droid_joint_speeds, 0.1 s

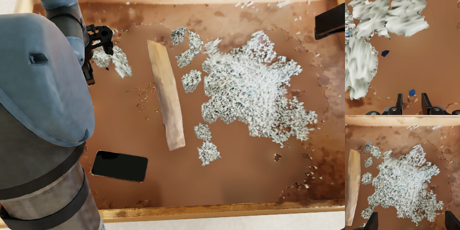R joints -71 -54 -112 -77 81 15, 380 -307 433, 49 0 -87, 1 -100 1, 88. L joints -81 -116 -106 -48 90 81, 592 208 32, 0 0 -100, -95 -30 0, 28. Camera 67 6 767, 46 -6 -89, -7 -100 3

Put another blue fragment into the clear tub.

[0.00, 0.00, 0.00, 0.00, 0.00, 0.00, 0.00, 0.00, -0.02, 0.00, 0.02, 0.00, 0.00, 0.68]
